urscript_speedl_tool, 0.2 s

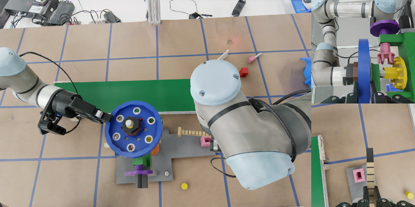R 148 574 154, 23 97 -2, -12 1 -99, 10. L -150 508 181, 92 -10 -38, 11 99 1, 19. Camera 807, -4 91 41, 100 5 0

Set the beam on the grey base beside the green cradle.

speedl(in_tool([-0.094, -0.015, -0.037, 0.04, 0.03, -0.21]), a=5) # right
rq_move(255) # right
speedl(in_tool([0.000, 0.000, 0.000, 0.00, 0.00, 0.00]), a=5) # left
rq_move(254) # left
